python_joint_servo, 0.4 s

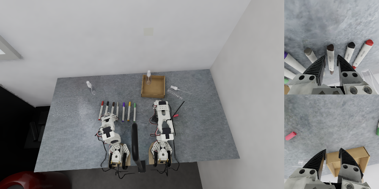R joints -4 -10 24 62 71, 212 -106 86, 29 1 -96, 35 93 11, 24. L joints -24 -3 54 17 66, 193 179 17, 39 10 -91, 13 98 16, 20. Camera -135 -18 891, 48 0 -88, -4 -100 -2
right.servo_j([-0.064, -0.178, 0.416, 1.083, 1.233])
right.gripper.move(0.024)
left.servo_j([-0.411, -0.055, 0.941, 0.296, 1.143])
left.gripper.move(0.020)

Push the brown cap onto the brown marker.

left.servo_j([-0.397, -0.260, 0.896, 0.555, 1.151])
left.gripper.move(0.024)
